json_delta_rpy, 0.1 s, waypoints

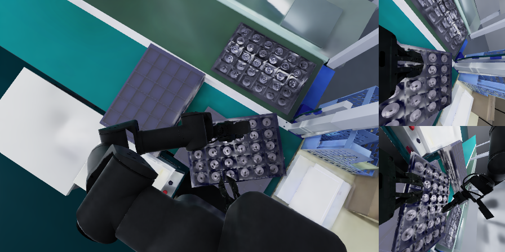R 117 -37 73, 57 64 -52, 75 -66 0, 14. L 342 -1 53, 42 -52 -74, -78 -62 -2, 5. Camera 139 158 1024, 10 6 -99, 53 -85 0

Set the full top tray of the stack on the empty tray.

{"right": {"position": {"x": 11.1, "y": -2.3, "z": 1.2}, "rotation": {"roll": -1.2, "pitch": -0.2, "yaw": 12.5}}, "left": {"position": {"x": 1.5, "y": -0.5, "z": 1.8}, "rotation": {"roll": -0.2, "pitch": -0.1, "yaw": 0.1}, "grip": 0.00}}
